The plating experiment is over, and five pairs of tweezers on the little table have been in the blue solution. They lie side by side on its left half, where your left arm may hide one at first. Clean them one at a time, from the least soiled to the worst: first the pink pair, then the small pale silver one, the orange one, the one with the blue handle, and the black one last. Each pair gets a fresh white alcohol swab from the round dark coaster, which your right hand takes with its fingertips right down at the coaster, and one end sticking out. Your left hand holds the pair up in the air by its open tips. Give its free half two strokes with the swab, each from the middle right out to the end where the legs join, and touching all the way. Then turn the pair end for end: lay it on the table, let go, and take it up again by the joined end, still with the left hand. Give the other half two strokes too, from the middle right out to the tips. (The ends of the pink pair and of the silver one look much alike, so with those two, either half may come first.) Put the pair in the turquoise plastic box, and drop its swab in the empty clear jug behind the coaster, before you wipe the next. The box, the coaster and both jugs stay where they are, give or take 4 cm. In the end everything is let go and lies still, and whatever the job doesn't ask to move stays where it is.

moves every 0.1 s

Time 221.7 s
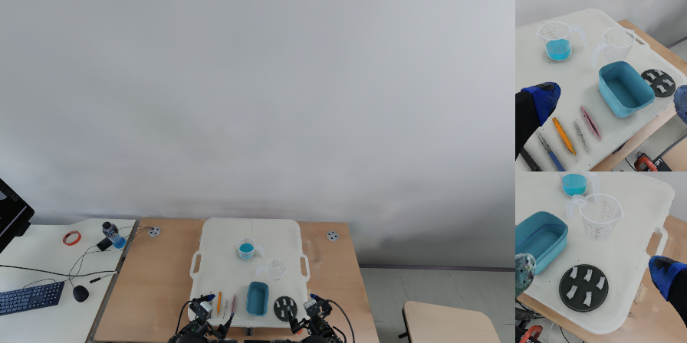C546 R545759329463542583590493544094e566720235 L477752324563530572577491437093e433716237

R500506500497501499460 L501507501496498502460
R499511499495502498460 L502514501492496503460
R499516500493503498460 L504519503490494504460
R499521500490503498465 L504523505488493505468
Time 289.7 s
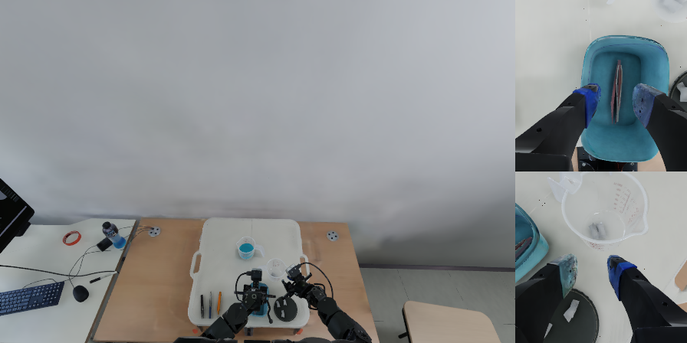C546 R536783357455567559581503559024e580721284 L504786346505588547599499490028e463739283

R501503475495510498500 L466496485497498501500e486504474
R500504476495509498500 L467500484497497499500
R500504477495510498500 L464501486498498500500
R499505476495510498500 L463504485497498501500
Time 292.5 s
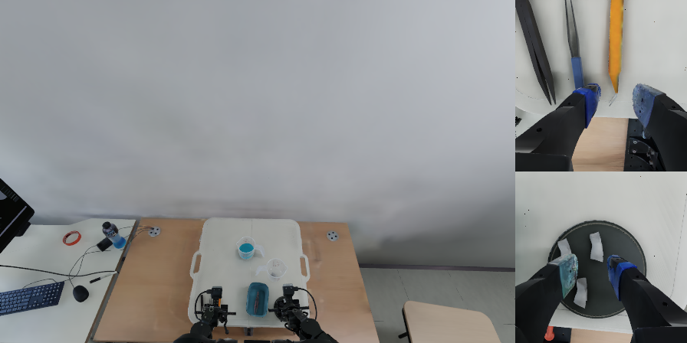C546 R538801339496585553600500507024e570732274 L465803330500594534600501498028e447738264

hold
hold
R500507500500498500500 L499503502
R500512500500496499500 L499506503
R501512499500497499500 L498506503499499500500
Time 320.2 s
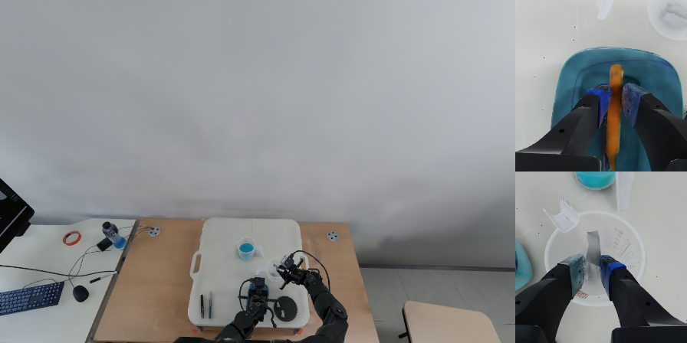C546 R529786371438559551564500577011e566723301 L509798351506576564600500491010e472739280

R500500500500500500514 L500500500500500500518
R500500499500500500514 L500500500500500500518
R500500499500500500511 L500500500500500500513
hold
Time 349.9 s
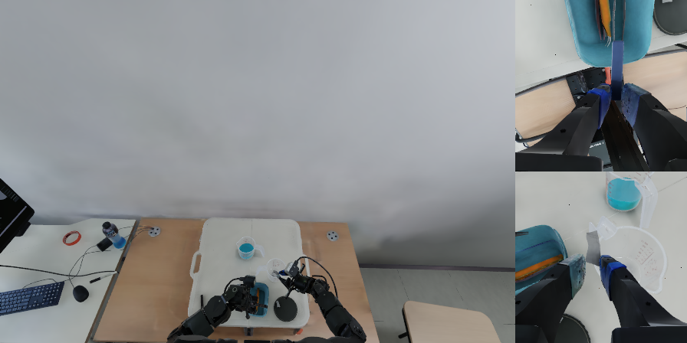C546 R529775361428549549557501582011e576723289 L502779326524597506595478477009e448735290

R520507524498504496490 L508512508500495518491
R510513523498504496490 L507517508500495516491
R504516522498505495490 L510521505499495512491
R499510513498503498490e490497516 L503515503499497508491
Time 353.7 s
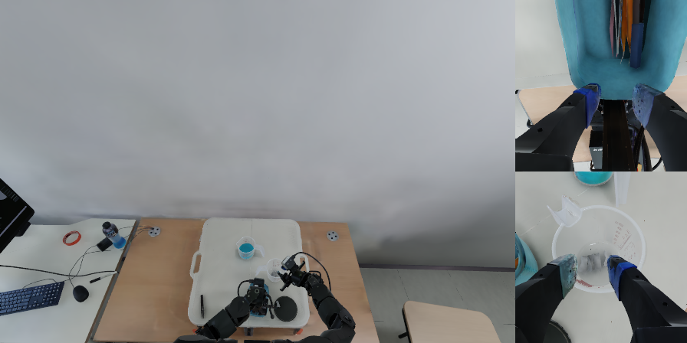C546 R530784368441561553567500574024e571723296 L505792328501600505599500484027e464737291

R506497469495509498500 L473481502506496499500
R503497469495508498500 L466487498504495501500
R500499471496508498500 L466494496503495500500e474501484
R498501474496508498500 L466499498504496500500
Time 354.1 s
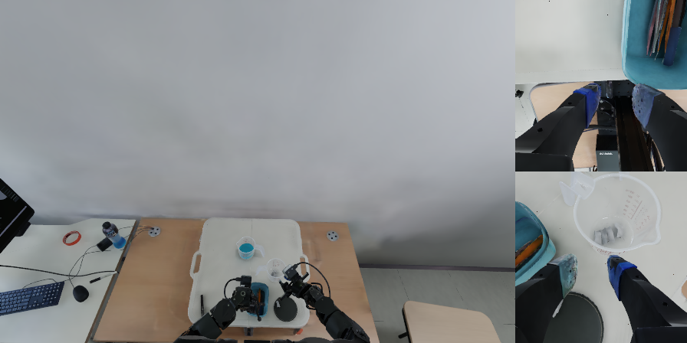C546 R533783358451566557577502564024e578722285 L493785329501599512599500490027e453737288

R496502474495508498500 L463503495503495500500
R498501483497505498500 L476502497502497500500
R497502483497505499500 L476501497502497500500e496502478
R498503480496508498500 L472501497503496499500e495502473
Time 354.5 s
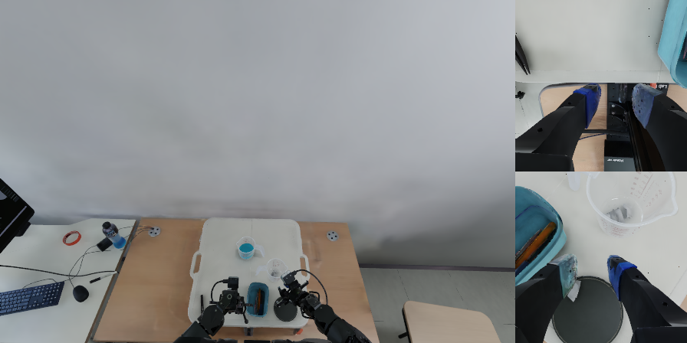C546 R532784349460571558583502555024e580722280 L480786329500598517600501496027e446737279

R495504475495509497500 L464503496504494500500
R496502483496505499500 L475502497502497501500
R496505485496505499500 L476502496502497500500
R499509485496508497500 L472501497503496499500e493497480
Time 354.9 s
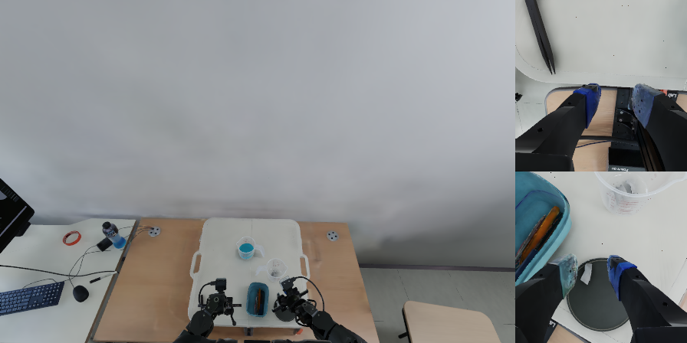C546 R532786343469575558589502545024e581722277 L468787329499598522600500502027e441736272

R496510482495508498500 L461503496503495501500e492495477
R493507486497505499500 L476502497502496500500
R495510490497505499500 L476506497502496501500
R496515491496508498500 L473511498504495500500
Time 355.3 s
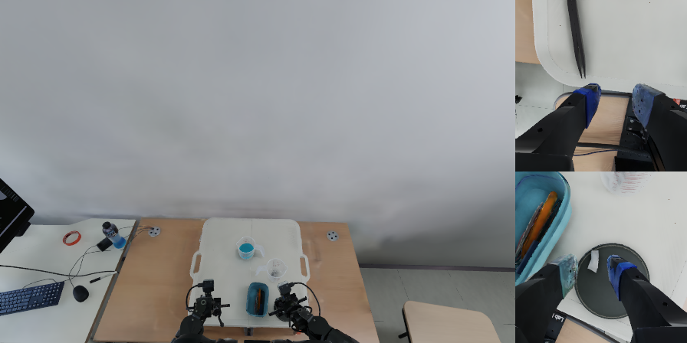C546 R531790339476578558593501536024e579725276 L457788330497596528600500508027e439734266

R497518490495509498500 L467514495504494501500
R497513492496505499500 L478510494501496500500
R499512496497504499500 L490514496500497500500
R500512499497505498500 L496518499502497500500
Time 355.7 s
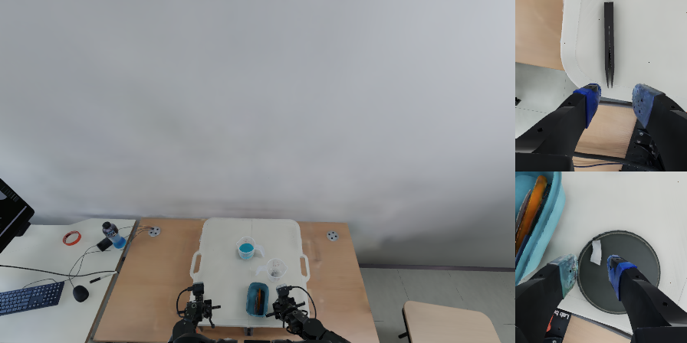C546 R531795337483582555596501528024e575728275 L449793329495595532599501514027e438733262

R499512498497505498500 L499519496
R499509499498503499500e489509495 L499516496500498500500
R499508499499503499500e491508494 L499513497
R499507498498503500500 L501510497500499499500
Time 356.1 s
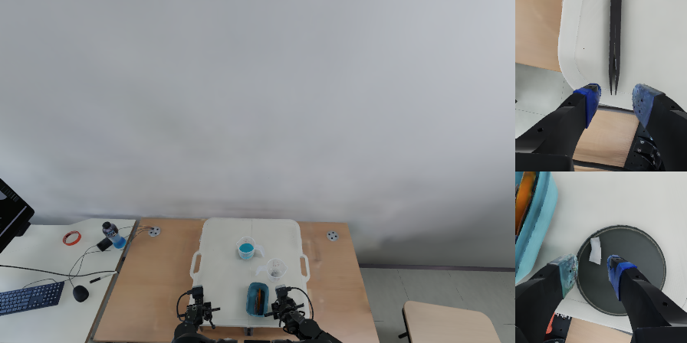C546 R530798337487583554597500524024e572731275 L448799329493594533599501517027e440734261

R499506498498502500500 L501509498501499499500
R500505500499502499500 L501509498
R499505500499502499500 L500509497500498500500
R499505499499503500500 L500508498
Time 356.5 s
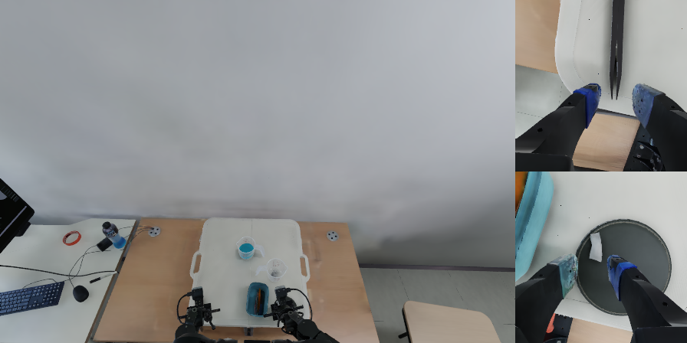C546 R530801337489584553598500521024e570732275 L448802329493594534598500519027e441735261

R500503499e494504495 L501505498
Re496503495 L501502499
hold
R499501498
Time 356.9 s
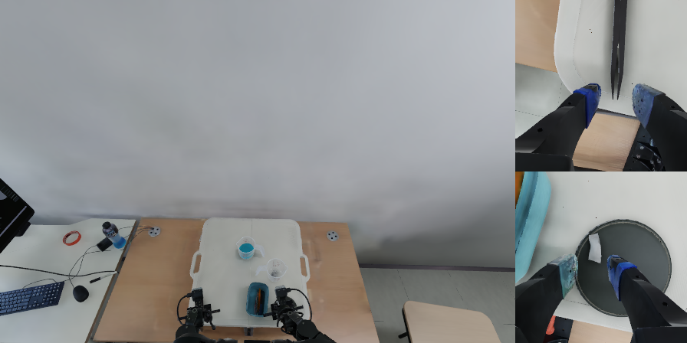C546 R531801337490584553598500520024e569732274 L447803328493594534598500519027e442735261

hold
hold
hold
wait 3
R500505500 L500506500
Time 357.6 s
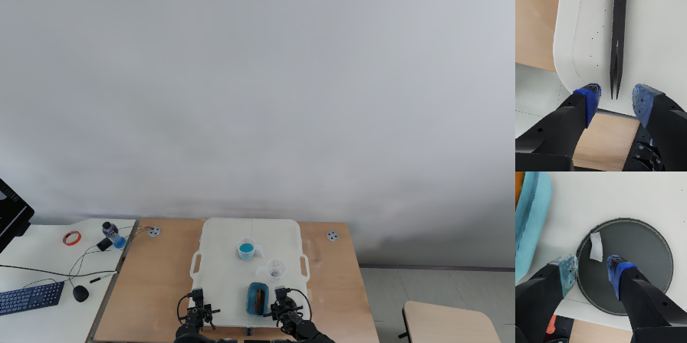C546 R530802336490584552598500520024e569733274 L448803328493594534598500519027e442735261

R500509501 L500510500
R500510500 L500509500
R500508501 L500507501
R500507501 L501506501
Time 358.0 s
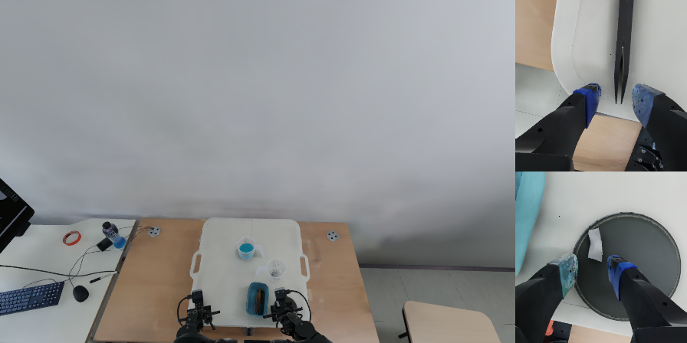C546 R531805336490585552598500520024e567734274 L447807328493594534598501520027e443736262

R500506501 L501506501
R499506501 L501506502
R499506501 L501506502
R499503501 L501503501
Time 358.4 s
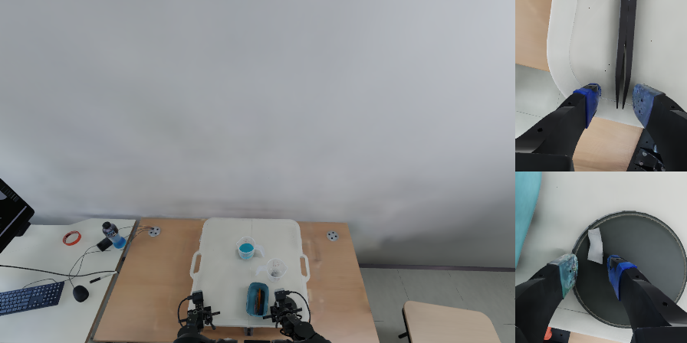C546 R530807336490584553598500520024e566734274 L447809328492594534598501520027e444736263

hold
hold
hold
R501501500499500500475 L501501500500501499473
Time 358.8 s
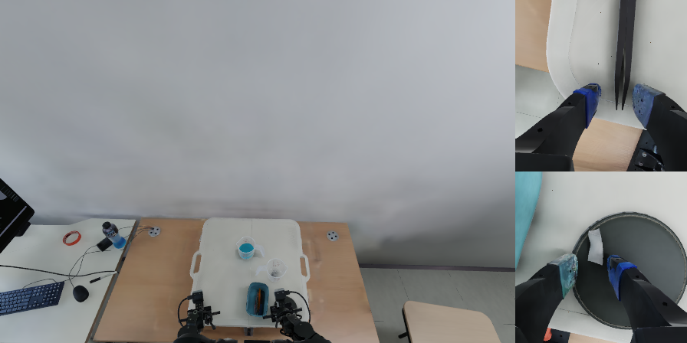C546 R530807337490584553598499520018e566734274 L447809328493594534598500520020e444736263

R501501500499500500475 L501501500500501499473
R500501499500500500488 L499500500499499500487
R500500499500500500489 L498500499499499501493
R500500500500500500489 L499500499500500500494
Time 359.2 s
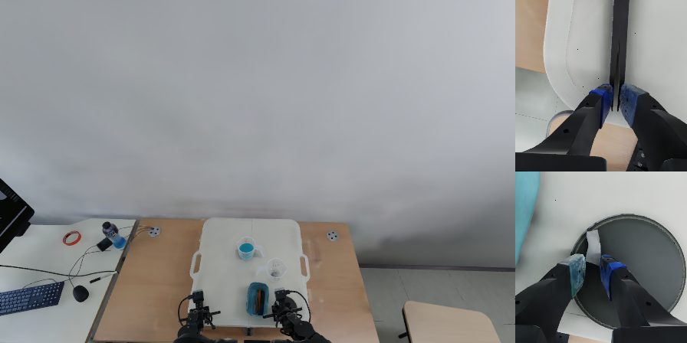C546 R531807337490584553598499520011e566734274 L447809329493594535598500519007e444736263

L500500499500500500494
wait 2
R498491499501498501490 L503490500500502498494
R496481499502496502490 L506480500500503497494
R491474497507491504490 L515473499500507492494
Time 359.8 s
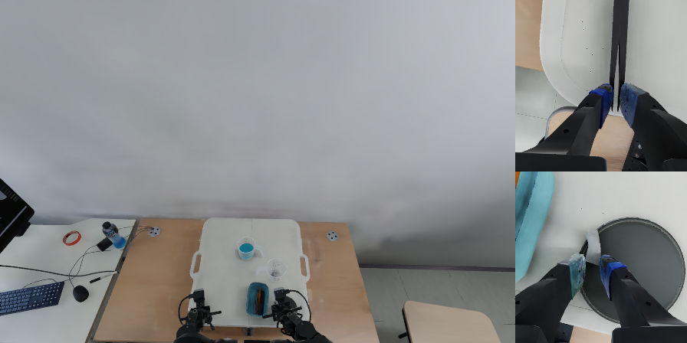C546 R529803337485583554597502524011e568733273 L450805328499594533599496515007e442735262

R487474495510487506490 L524470497499511488494
R483475491510485507490 L526471497499513487494
R482474491510485507490 L527472498500513487494
R482475491510484507490 L527474497499512487494
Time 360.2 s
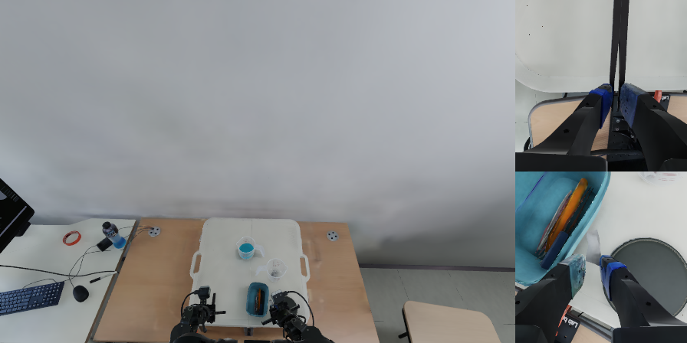C546 R522793334466573560590506543011e574729270 L462794326523593528597477499007e438733260

R483477491510484507490 L527475496499512486494
R484478491511485507490 L526475497499513486494
R483478491510485508490 L525475498500513487494
R483478490510485508490 L525474500500512487494
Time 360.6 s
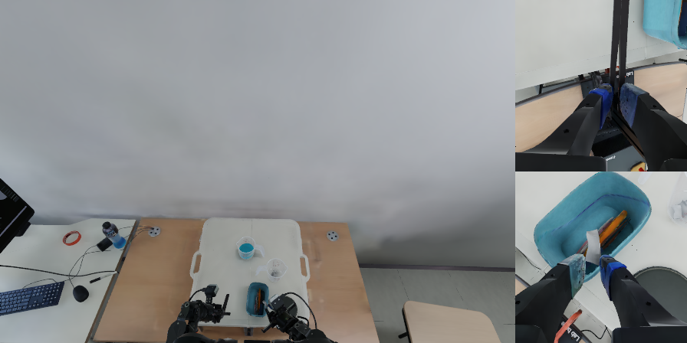C546 R514784330446559560578507563011e578725269 L474785322546587518588456483007e436732262

R483477491511485507490 L526474500500512487494
R482477490510485507490 L526474501501512487494
R481475491510485508490 L527474499500512487494
R482474492510485508490 L527474499499513486494e493498517
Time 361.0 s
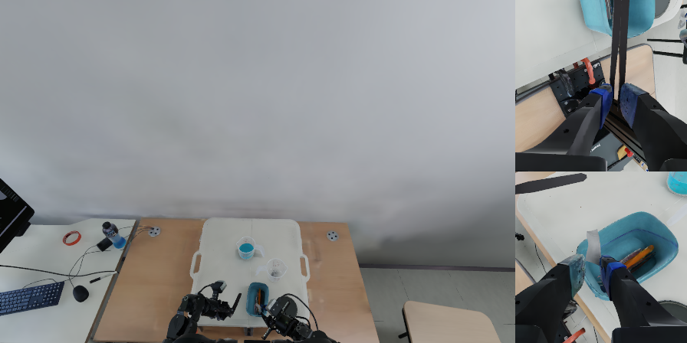C546 R507776326429545553562506578011e580723269 L485774321565576506574439470007e436733266

R482474492511485507490 L528474498500513486494e493497519
R481473492509489505490e500500498 L513486500501508494494
R482475492505493503490e499501496 L504496500500502498494
R484477494503496503490
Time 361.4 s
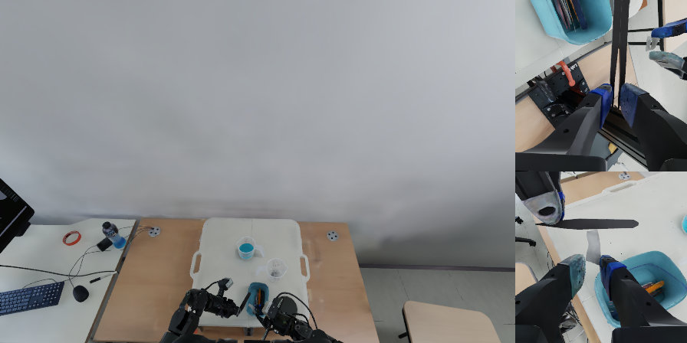C546 R501767323420537547551501586011e581723269 L491769320572570500565433464007e435732270

R488484495502497503490
R490495500502499502490 Le493496503
R491504503 Le493495503
R493505504
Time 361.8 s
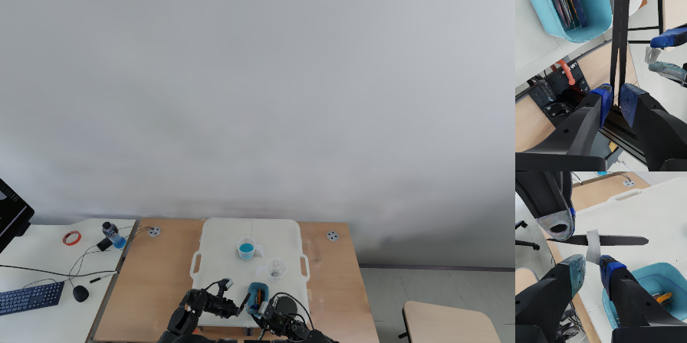C546 R497766322418534546549501587011e579724270 L491769320572570499565433464007e433731270

R495504503
R494503503
R494504503
R496502503
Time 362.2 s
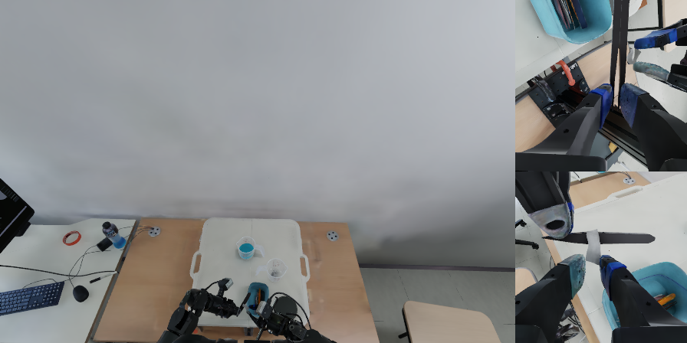C546 R495768323419535546550501587011e577726270 L491769320572570500565433464007e433731270

R497502503
R496503503
R496503502
R497501502
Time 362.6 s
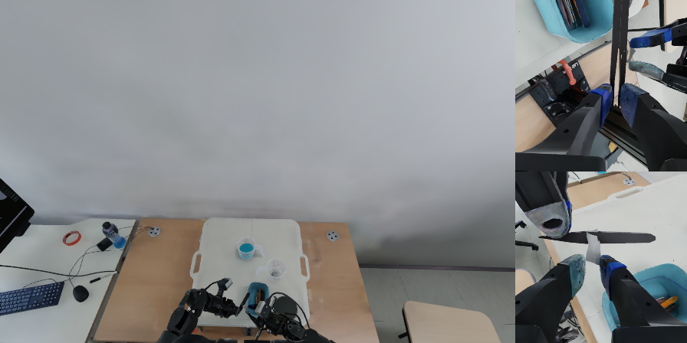C546 R494769324418534546549501587011e576728271 L490769320571570500566433465007e433731270

R498499501
R499499501
hold
R499498501
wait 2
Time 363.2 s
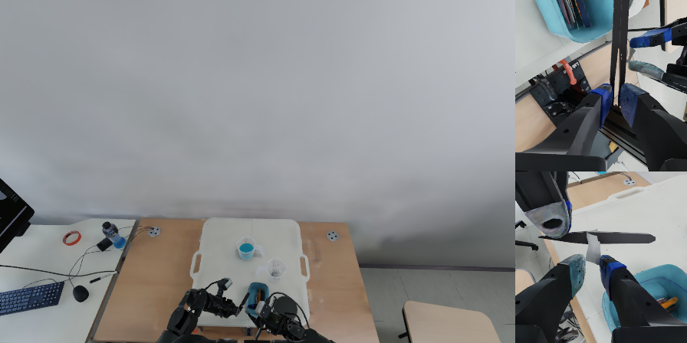C546 R494769324418534546549501587011e576728271 L490769320571570500566433465007e433731270

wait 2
R502499506
R505499512
R508500517
R510501520
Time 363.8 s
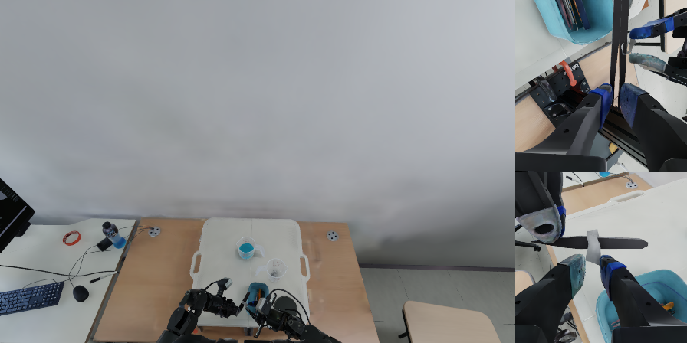C546 R495769327416533544547501588011e576728273 L490769321571570501566433465007e433731271

R511502521
R512503520
R512503520
R513504520
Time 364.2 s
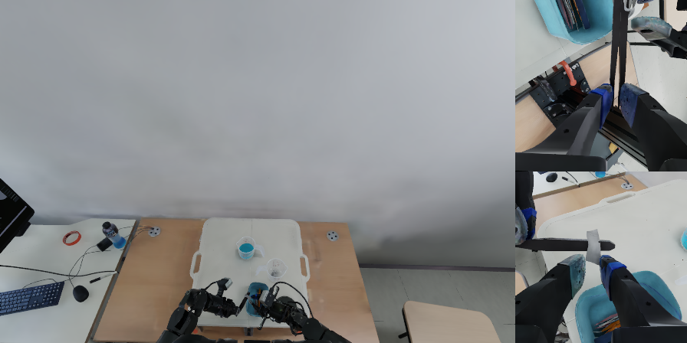C546 R497769333416533544547501588011e576727276 L490769321571570500566433465007e433731271

R513503520
R513503520
R515499512
R517494503
